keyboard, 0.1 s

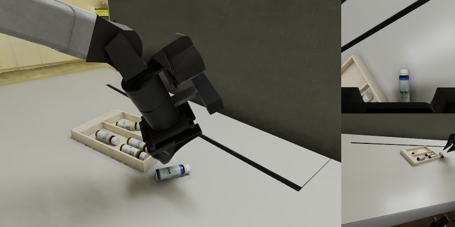R -22 277 394, 34 85 39, 27 31 -91, 38. Camera 349, -1 43 90, 100 1 0

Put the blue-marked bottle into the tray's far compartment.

> d2 x1
